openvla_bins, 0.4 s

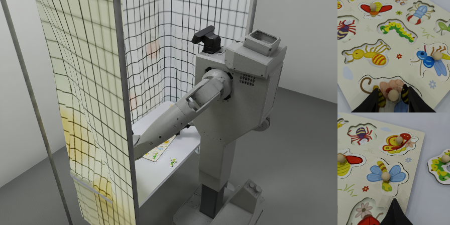R -9 136 2076, -80 41 44, 16 -56 81, 0. L -227 228 1938, 73 36 59, 37 52 -77, 35. Camera 1305, 0 -83 -56

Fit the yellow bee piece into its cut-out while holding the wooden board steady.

129 111 121 131 126 136 0 129 113 122 129 131 123 102
